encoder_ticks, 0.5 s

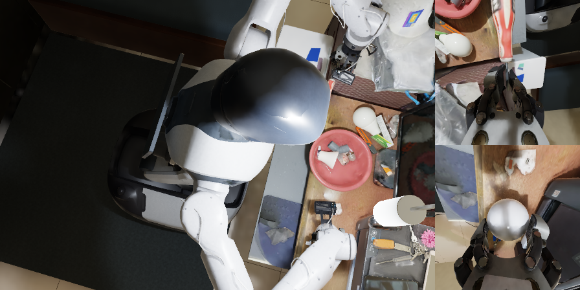R joints 6 -39 -18 -104 -39 -39 49, 419 -179 90, 15 18 -97, 96 22 19, 83. L joints 99 42 -77 -110 58 -49 18, 307 376 209, -4 -25 -97, -99 17 0, 6. Camera 51 -291 1393, -7 24 -97, 97 26 0
2121,1603,1847,864,1609,1604,2603,83,3170,2521,1167,794,2703,1490,2256,6

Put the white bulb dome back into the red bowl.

2162,1452,1867,899,1704,1598,2692,42,3170,2521,1167,794,2703,1490,2256,0
